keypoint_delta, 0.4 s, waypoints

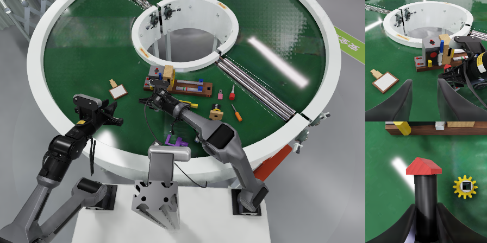R -109 832 534, -18 87 46, 98 20 0, 22. L -246 638 408, 29 38 88, 95 0 -31, 27. Camera 921, 1 88 47, 100 -1 0

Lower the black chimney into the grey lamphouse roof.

R531474460558476551515452560 L500500500504500499496500501
